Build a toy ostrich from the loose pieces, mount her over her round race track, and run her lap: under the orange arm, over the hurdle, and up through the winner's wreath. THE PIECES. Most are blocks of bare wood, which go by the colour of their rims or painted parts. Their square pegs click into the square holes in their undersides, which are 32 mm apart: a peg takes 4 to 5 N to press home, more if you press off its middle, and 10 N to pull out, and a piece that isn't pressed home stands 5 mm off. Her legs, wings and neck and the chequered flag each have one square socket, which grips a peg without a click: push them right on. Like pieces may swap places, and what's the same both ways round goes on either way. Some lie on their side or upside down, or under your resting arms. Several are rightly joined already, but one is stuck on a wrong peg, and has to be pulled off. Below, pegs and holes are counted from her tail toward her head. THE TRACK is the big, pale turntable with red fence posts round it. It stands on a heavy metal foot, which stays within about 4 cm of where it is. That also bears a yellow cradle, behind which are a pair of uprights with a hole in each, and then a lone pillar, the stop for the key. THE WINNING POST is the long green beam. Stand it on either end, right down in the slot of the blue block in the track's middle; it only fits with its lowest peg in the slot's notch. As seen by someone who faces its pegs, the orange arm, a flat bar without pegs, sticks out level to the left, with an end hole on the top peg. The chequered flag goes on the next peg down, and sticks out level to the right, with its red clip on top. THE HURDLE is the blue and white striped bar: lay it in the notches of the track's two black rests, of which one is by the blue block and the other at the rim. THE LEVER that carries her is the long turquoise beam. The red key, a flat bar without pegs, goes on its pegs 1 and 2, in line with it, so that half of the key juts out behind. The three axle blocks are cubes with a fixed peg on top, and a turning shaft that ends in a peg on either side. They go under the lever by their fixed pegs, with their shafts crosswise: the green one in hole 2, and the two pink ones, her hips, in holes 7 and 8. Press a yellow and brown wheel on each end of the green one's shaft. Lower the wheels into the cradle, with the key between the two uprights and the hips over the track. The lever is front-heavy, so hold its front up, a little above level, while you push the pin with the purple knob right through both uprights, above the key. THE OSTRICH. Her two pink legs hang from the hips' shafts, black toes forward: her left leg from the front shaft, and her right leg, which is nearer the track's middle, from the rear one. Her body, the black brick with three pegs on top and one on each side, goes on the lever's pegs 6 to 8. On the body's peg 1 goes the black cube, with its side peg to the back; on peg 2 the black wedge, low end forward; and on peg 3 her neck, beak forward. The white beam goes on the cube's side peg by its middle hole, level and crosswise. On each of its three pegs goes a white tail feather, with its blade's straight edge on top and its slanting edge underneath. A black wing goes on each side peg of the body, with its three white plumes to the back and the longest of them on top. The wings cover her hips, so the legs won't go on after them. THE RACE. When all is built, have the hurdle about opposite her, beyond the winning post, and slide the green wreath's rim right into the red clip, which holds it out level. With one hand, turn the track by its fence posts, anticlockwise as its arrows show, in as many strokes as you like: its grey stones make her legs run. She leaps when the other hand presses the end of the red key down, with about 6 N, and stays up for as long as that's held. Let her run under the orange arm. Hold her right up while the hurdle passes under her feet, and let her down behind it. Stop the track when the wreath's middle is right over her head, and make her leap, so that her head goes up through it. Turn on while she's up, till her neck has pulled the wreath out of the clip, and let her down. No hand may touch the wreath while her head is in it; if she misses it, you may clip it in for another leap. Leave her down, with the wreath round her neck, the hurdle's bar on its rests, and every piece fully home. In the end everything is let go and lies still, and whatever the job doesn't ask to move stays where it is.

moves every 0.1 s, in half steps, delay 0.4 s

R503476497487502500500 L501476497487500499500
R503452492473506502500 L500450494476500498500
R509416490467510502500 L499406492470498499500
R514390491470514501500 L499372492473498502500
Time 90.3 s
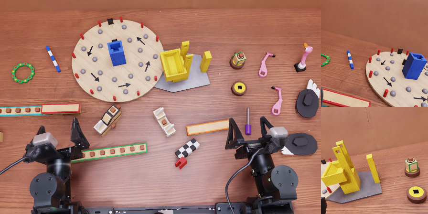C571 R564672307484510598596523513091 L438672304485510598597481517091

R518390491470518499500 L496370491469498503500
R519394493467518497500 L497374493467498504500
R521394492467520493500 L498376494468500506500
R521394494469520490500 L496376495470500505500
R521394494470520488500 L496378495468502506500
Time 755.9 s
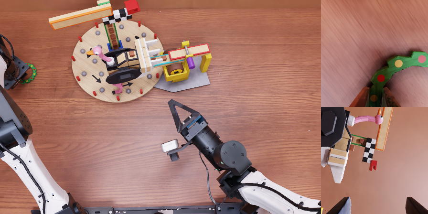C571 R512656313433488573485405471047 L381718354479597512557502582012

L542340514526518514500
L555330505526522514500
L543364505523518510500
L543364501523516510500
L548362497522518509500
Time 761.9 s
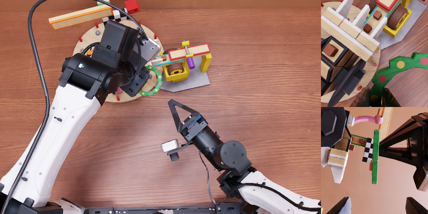C571 R512656313433488573485405471047 L491655333525586545576512436012

L517480494503506492500
L517480494503506492500
L517480494503506492500
L517480494503506492500
L517480494503506492500
L515480494503506492500
L511482496504504494500
L507482497505502496500
L506482498505502496500
L504482499506502498500
L502482499506502498500
L502482499506502498500
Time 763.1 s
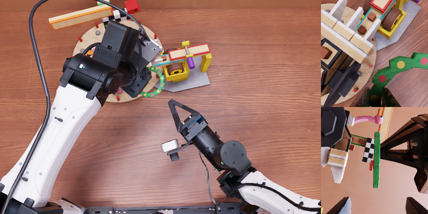C571 R512656313433488573485405471047 L493655332527586544575510434012

L502482499506500498500
L502482499506500498500
L502482499505500496500
L500482500505500496500
L500482500506500498500
L500484500
R482490513502504506500 L500484500506500498500
R465484526504506509500 L500484500
R466486528501508508500 L500484500
R475492529498510505500 L500484500
R481492529498510505500 L500484500
R481492529498508507500 L500484500
R484494525498508505500 L500484500
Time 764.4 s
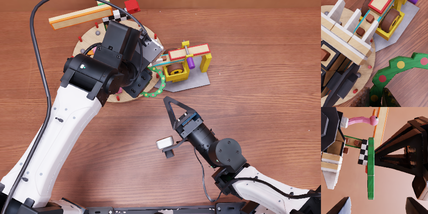C571 R507655315433485573488406469047 L493655332528586544574510434012

R491496516498506505500 L499484498
R494500513497504503500 L499484498
R495506515 L499486498
R494506517496504501500 L500488500
R494506517 L500490500
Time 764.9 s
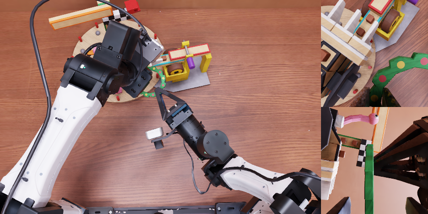C571 R503653320436483575488406469047 L493655332528585544574510434012

R496504518496504501500 L500490500
R499504515 L500490500
R502500510 L499490498
R503504507 L499490498
R503504507 L499490498
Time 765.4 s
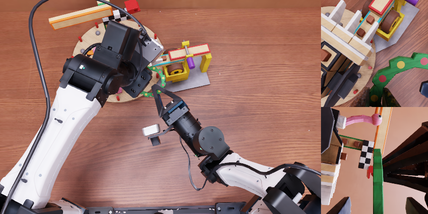C571 R501655323436485576487405470047 L493654332528585544574510434012

R502504506 L500492500
R502504506 L500492500
R502506506 L500492500
R503506507 L500492500
R503504507 L500492500
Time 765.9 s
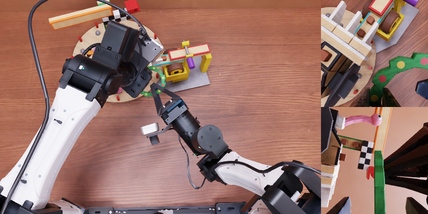C571 R501655323436485576487405470047 L493654332528585545574510434012

R502504506 L500492500
R502504506 L498492501
R502504506 L498492501
R502504506 L498494501
R502504506 L498496501
R502504506 L498496501
R502504506 L498496501
R502504506
R504504505
R503502503
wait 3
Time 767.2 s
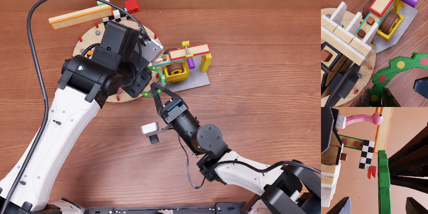C571 R501655323437485576488405471047 L493653332528585545574510434012

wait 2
R499492498504500499474
R498486494508498499474
R499486496508498499488
R499488496506498500500
R499490496506498500500
R499490496506498500500
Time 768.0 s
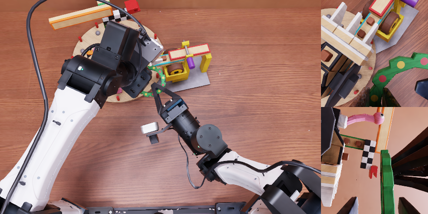C571 R501655323437485577487405472022 L493653332528585545574511434012

R499490496
R499492496
R499492496
R499492496
R499492496
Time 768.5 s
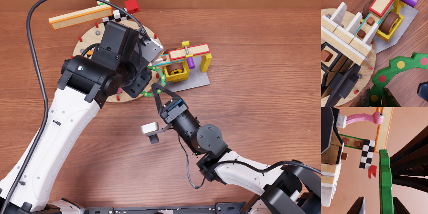C571 R501655323437485576488405471022 L493653332528585545574511434012

R499492496
R499492496
R499492496
R499492496
R497494497
R497496497
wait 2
R499496498502500499494
R499494498503500501494
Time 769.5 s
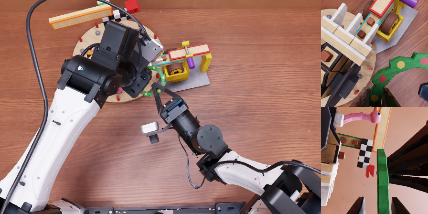C571 R501654323437484576487406469022 L493653332528584545574511434012

R499494498501500502489
R499496498501498502490
R497498499500498500493
R499502498500498500495
R499500498500500500495
